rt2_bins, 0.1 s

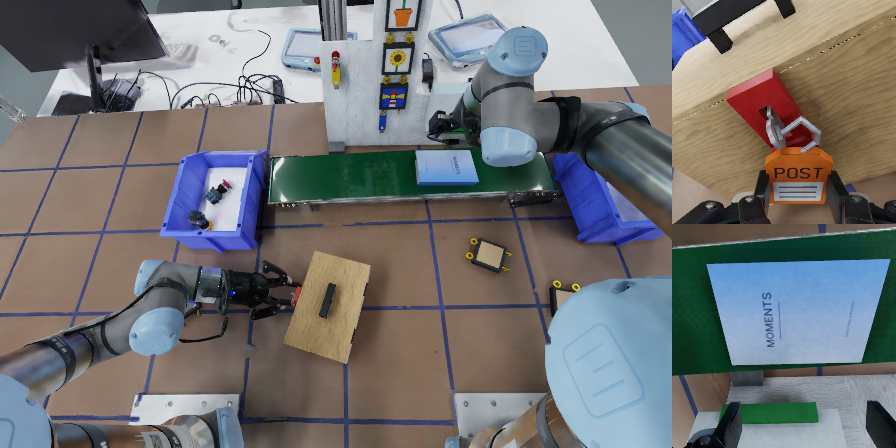R 701 -290 189, 31 -1 -95, 5 100 0, 86. L 340 118 71, -2 -86 -51, -84 29 -46, 43. Camera 183 -26 814, 41 5 -91, -1 -100 -6

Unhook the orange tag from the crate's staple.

0 128 128 128 128 128 128 3 129 133 128 128 128 128 163
